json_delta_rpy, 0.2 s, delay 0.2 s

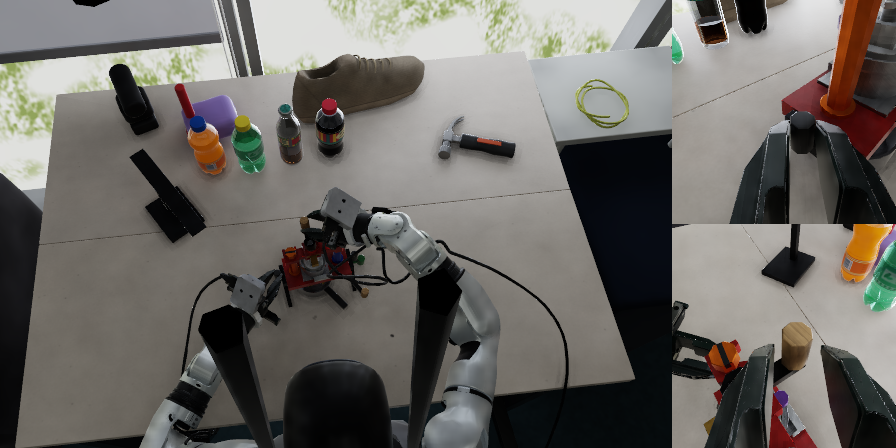R 395 32 198, 37 81 -46, 91 -40 2, 26. L 347 108 79, 80 -54 -25, -56 -83 -2, 13. Camera -27 12 1047, 44 -3 -90, -8 -100 -1

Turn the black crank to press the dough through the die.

{"right": {"position": {"x": -4.0, "y": -10.2, "z": 7.6}, "rotation": {"roll": -0.1, "pitch": -0.2, "yaw": 0.1}, "grip": 0.33}, "left": {"grip": 0.00}}
